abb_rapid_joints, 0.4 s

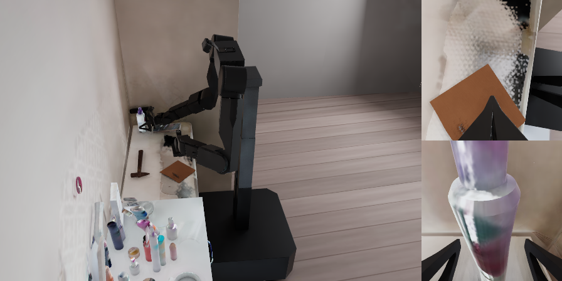R joints -10 15 -10 -45 -4 17 -21, 599 -367 55, 98 0 -20, 0 -100 0, 80. L joints 7 -23 -46 96 16 -35 -53, 358 23 84, 8 -49 -87, -99 -17 0, 0. Torso joints 0. Base. Camera 347 1659 1292, -8 -82 -56, -100 9 0
T_ROB_R: MoveAbsJ [-10.3,14.6,-9.6,-45.5,-3.9,16.9,-20.7], vmax, fine, tool0;
T_ROB_R: g_MoveTo 79.5;
T_ROB_L: MoveAbsJ [6.7,-23.3,-46.1,95.8,16.4,-35.5,-52.6], vmax, fine, tool0;
T_ROB_L: g_MoveTo 0.0;
Set_torso [0.0];
Set_base [0.0,0.0,0.0];

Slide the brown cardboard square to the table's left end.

T_ROB_R: MoveAbsJ [-8.4,14.6,-9.7,-47.0,-3.9,16.8,-19.3], vmax, fine, tool0;
T_ROB_R: g_MoveTo 80.3;
T_ROB_L: MoveAbsJ [6.7,-22.7,-46.5,94.4,14.7,-35.5,-50.9], vmax, fine, tool0;
